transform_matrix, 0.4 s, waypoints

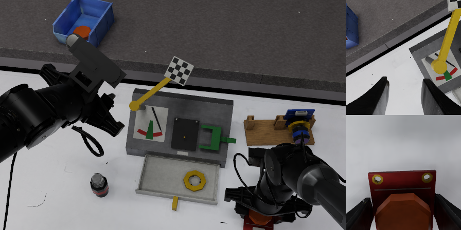R 327 -172 13, 0 0 -100, 0 -100 0, 59. L 408 153 239, 75 -11 -65, -40 -85 -33, 33. Camera 18 -46 758, 57 10 -81, 18 -98 0
right matrix: 1.000 0.003 0.002 0.327 0.003 -1.000 0.002 -0.172 0.002 -0.002 -1.000 0.013; gripper: 0.059
left matrix: 0.519 -0.404 0.753 0.408 -0.511 -0.853 -0.105 0.153 0.685 -0.330 -0.650 0.239; gripper: 0.033

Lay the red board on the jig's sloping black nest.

right matrix: 1.000 0.012 -0.017 0.322 0.011 -1.000 -0.006 -0.173 -0.017 0.005 -1.000 0.026; gripper: 0.018
left matrix: 0.519 -0.404 0.754 0.408 -0.511 -0.853 -0.105 0.153 0.685 -0.331 -0.649 0.239; gripper: 0.034
